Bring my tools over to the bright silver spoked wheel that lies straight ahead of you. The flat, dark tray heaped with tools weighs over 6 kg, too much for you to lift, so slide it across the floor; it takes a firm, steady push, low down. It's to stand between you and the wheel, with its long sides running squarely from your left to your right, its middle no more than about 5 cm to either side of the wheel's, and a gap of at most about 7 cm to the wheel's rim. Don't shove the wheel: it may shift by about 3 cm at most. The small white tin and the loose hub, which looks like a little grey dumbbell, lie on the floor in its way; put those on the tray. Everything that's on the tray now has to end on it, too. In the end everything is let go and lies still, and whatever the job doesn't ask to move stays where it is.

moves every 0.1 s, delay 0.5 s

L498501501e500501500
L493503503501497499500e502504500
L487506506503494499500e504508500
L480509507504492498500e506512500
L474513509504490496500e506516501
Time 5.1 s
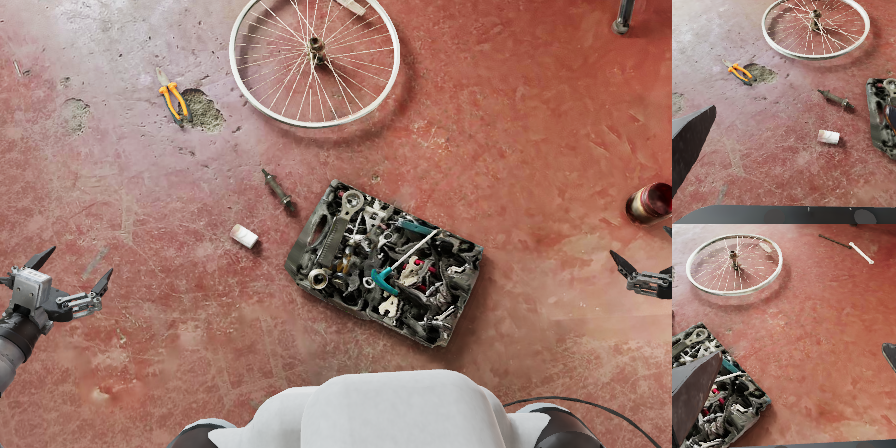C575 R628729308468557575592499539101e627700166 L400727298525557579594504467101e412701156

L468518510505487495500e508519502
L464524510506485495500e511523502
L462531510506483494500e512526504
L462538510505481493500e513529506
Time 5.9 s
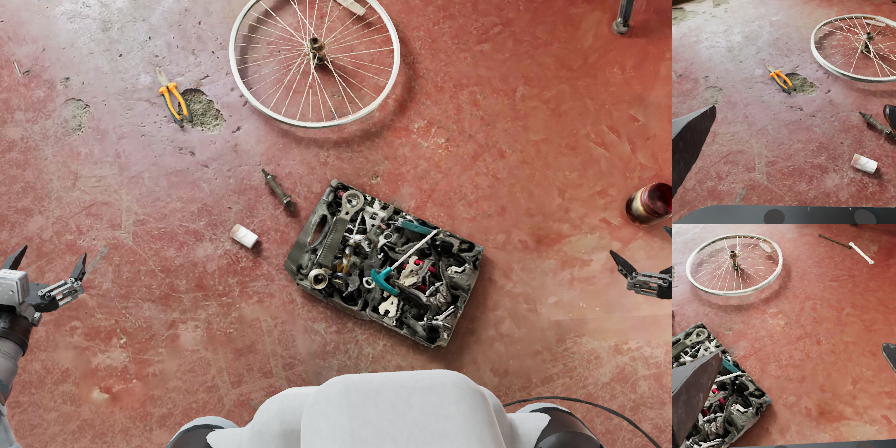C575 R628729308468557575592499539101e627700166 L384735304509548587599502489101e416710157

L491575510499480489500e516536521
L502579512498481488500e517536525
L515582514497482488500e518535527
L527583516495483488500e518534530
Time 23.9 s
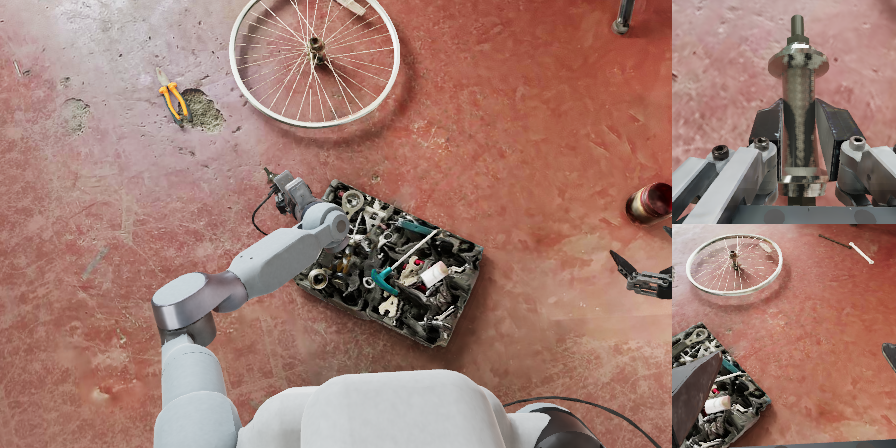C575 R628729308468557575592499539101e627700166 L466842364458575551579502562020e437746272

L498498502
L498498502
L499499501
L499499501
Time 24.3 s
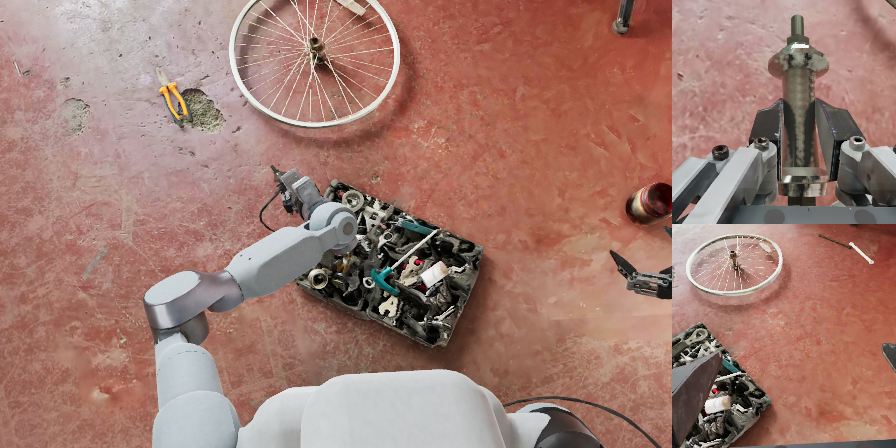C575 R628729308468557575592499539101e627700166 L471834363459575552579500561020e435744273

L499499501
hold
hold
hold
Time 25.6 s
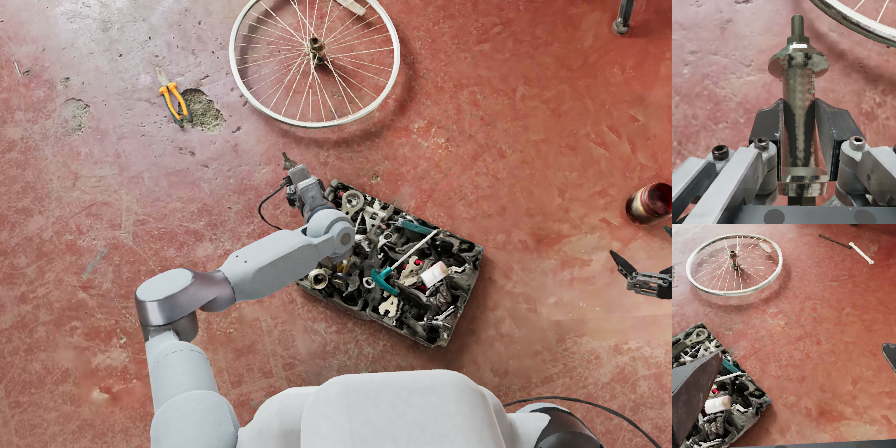C575 R628729308468557575592499539101e627700166 L479829369472568567592499539020e430740274

L527518411490533503490e480480500
L514513426492524502490e486485500
L508507452495515500490e492491500
L502502480497506500490e496496500
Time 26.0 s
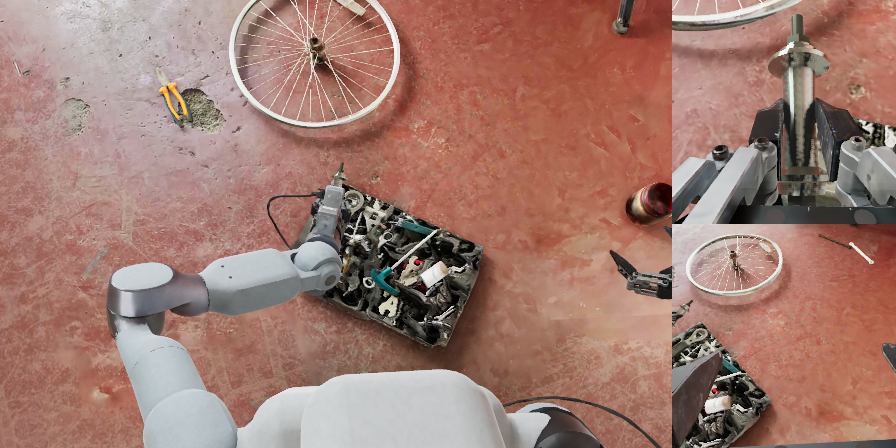C575 R628729308468557575592499539101e627700166 L506828355518565573596503474020e420731276

L501499497
L503498501
L503499500
L502499500
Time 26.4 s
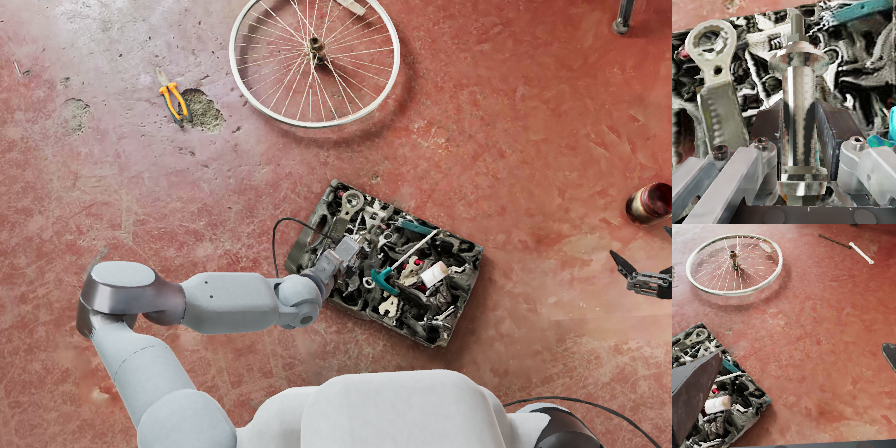C575 R628729308468557575592499539101e627700166 L516835323543574552576501435020e412724276

L502499500
L503499500
L502499500
L502499500
L502499500
L502499500
L502499500
L502499500
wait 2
L504504503
L507508506
L508510508
L507511509
L507511509
L504508507
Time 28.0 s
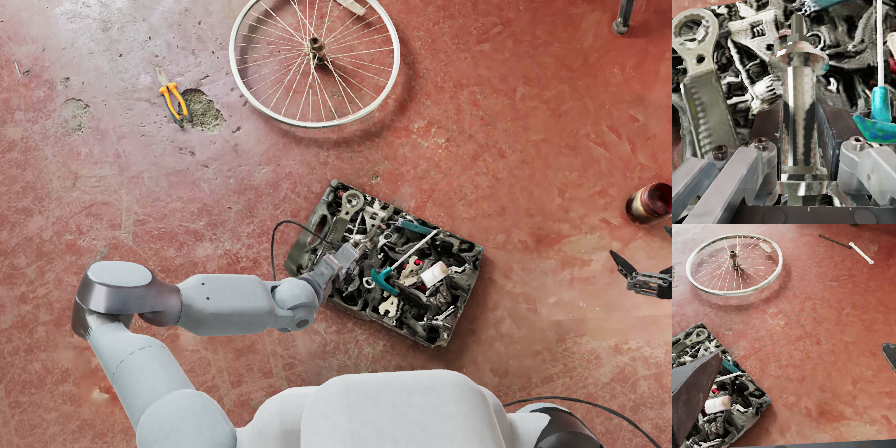C575 R628729308468557575592499539101e627700166 L517835321545575549574500433020e412723276

L504508507
L506510508
L508510509
L507510509
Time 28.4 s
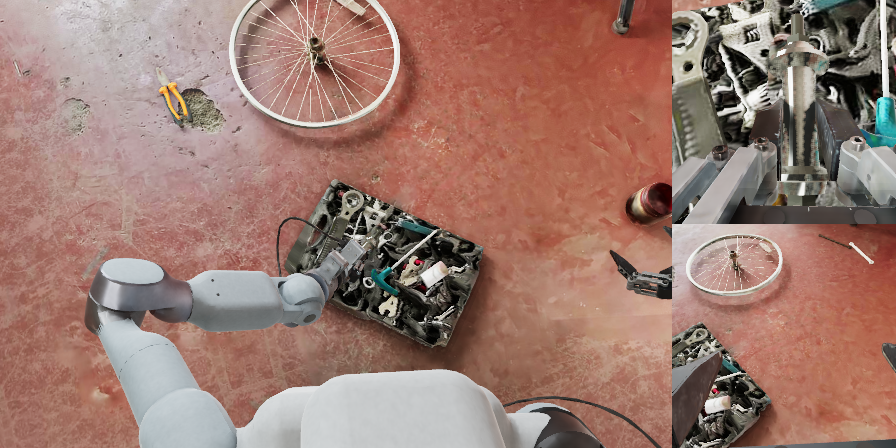C575 R628729308468557575592499539101e627700166 L520839324545575549574500433020e416726278

L506510509501499500490
L504508507
L502509503
L500509502
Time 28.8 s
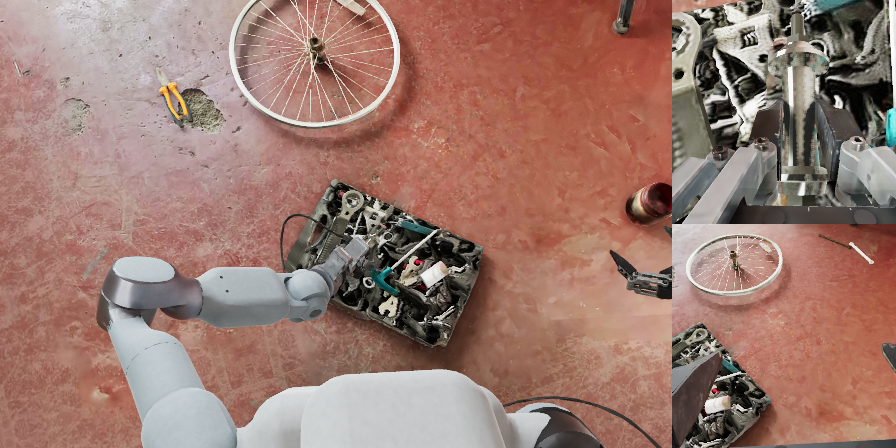C575 R628729308468557575592499539101e627700166 L523842326545575549574500433020e420728279

L500506500500500500523
L499502500500500500523
L500501500500500500520
L500501500500500500506
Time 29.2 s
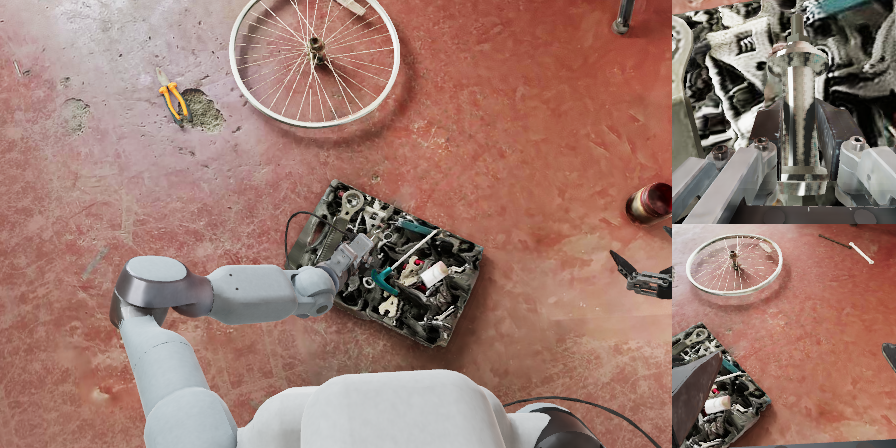C575 R628729308468557575592499539101e627700166 L525846329544574550574500433020e423731280

hold
hold
hold
hold
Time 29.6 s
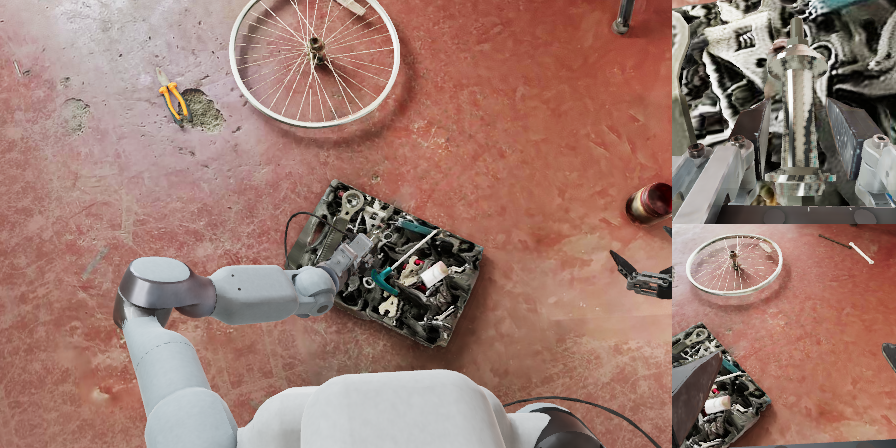C575 R628729308468557575592499539101e627700166 L525847329545574550575500434038e424732279

L494492493
L488483487
L486471486
L491463488
L498469493
L500480496
L499491499
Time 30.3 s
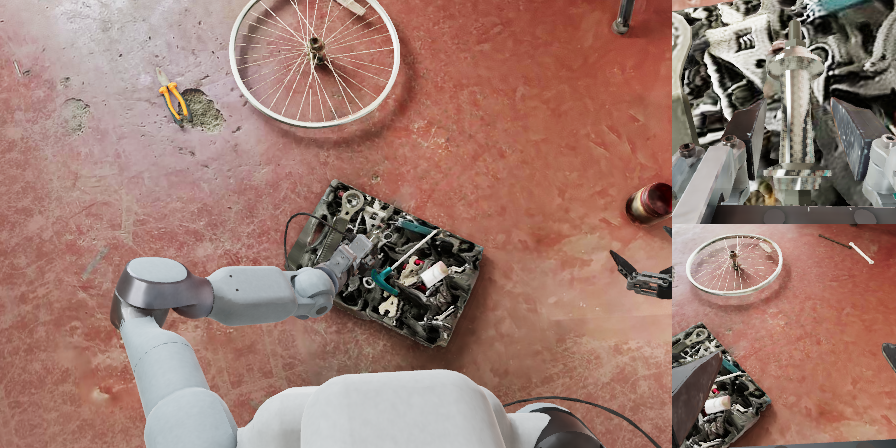C575 R628729308468557575592499539101e627700166 L524845328545574550575500434041e422730279

L498497501
L497500501
L497500501
hold
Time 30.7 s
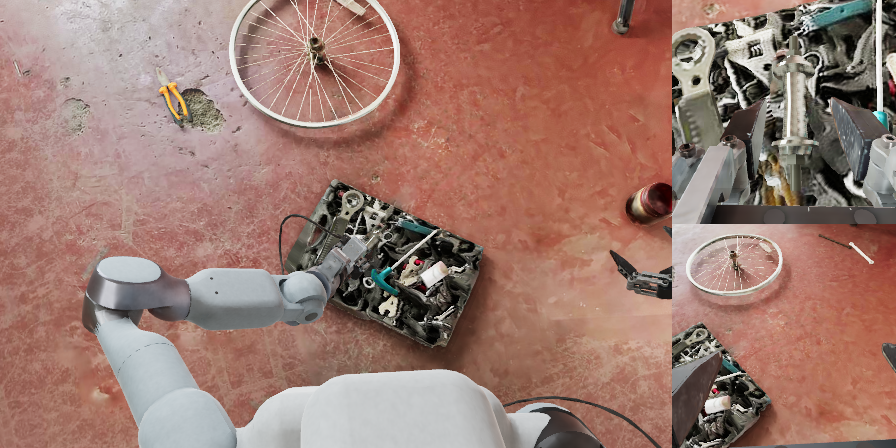C575 R628729308468557575592499539101e627700166 L521833324545574550575500433041e415724278

hold
hold
L495500500e497499498
L482500501501501500500e488494493
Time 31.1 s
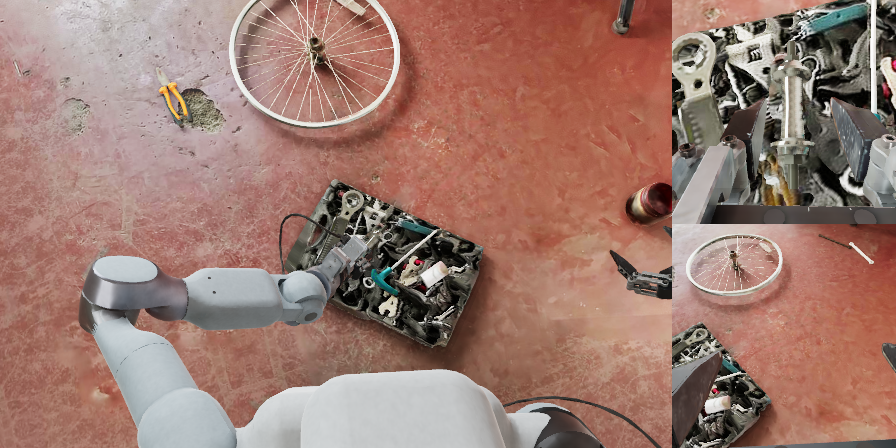C575 R628729308468557575592499539101e627700166 L521832324545574550575500433041e414723278

L465499501e475487486
L448498498501501500500e465480478
L437494493502502500500e459474470
L429491487502503500500e455468461
L425488479501504500500e456463453
